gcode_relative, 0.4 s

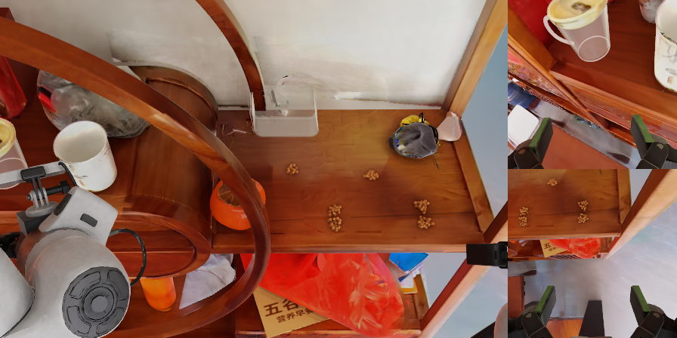R 347 -358 194, 47 2 -88, -1 -100 -3, 86. L 404 334 177, 59 55 -59, 51 -82 -26, 86. Camera 8 -1 857, 60 0 -80, 0 -100 0

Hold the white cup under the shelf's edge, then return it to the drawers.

T2 G91 G1 X21.7 Y-39.0 Z12.0 A1.6 B-12.5 C-2.7 S85.6
